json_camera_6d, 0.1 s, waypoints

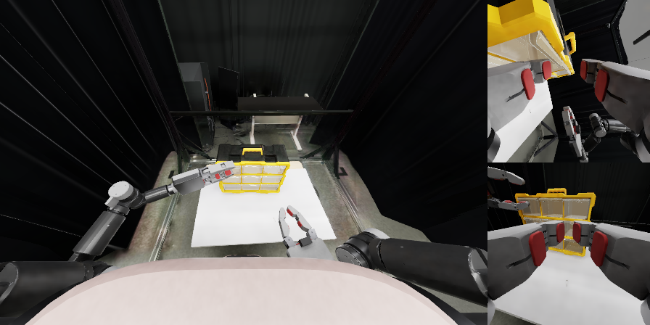R 192 217 637, -26 -68 68, 97 -19 18, 24. L -59 28 682, 90 -31 32, 16 -46 -88, 60. Base. Camera 843, 0 -66 -75
{"right": {"position": [0.192, 0.217, 0.637], "rotation": [-0.013, -0.707, -0.708, 0.965, -0.193, 0.175], "gripper": 0.024}, "left": {"position": [-0.059, 0.028, 0.682], "rotation": [-0.416, -0.835, 0.360, 0.160, -0.456, -0.875], "gripper": 0.060}, "base": [0.000, 0.000, 0.000]}

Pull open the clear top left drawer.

{"right": {"position": [0.192, 0.217, 0.637], "rotation": [-0.010, -0.703, -0.711, 0.964, -0.195, 0.180], "gripper": 0.024}, "left": {"position": [-0.059, 0.028, 0.682], "rotation": [-0.417, -0.837, 0.353, 0.170, -0.454, -0.875], "gripper": 0.060}, "base": [0.000, 0.000, 0.000]}
